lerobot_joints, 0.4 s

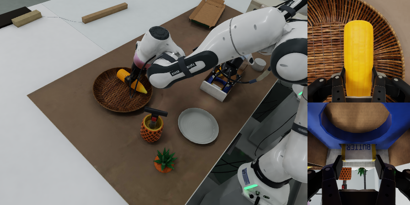R joints 8 28 45 -119 70 163 66, 385 181 53, -4 75 -66, -100 -7 -2, 59. L joints -4 27 8 -111 -12 154 13, 695 476 33, 30 2 -95, 5 -100 0, 45. Camera 237 973 761, 33 -52 -79, -74 -66 13
{"right_j1.pos": 8.3, "right_j2.pos": 28.4, "right_j3.pos": 44.6, "right_j4.pos": -119.3, "right_j5.pos": 69.9, "right_j6.pos": 163.2, "right_j7.pos": 66.2, "right_grip.pos": 68, "left_j1.pos": -3.8, "left_j2.pos": 27.0, "left_j3.pos": 7.9, "left_j4.pos": -111.0, "left_j5.pos": -12.4, "left_j6.pos": 154.0, "left_j7.pos": 12.8, "left_grip.pos": 52}

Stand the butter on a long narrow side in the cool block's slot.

{"right_j1.pos": 9.2, "right_j2.pos": 29.5, "right_j3.pos": 43.4, "right_j4.pos": -118.2, "right_j5.pos": 67.5, "right_j6.pos": 162.6, "right_j7.pos": 68.7, "right_grip.pos": 85, "left_j1.pos": -3.8, "left_j2.pos": 27.0, "left_j3.pos": 7.9, "left_j4.pos": -111.0, "left_j5.pos": -12.4, "left_j6.pos": 154.0, "left_j7.pos": 12.8, "left_grip.pos": 7}
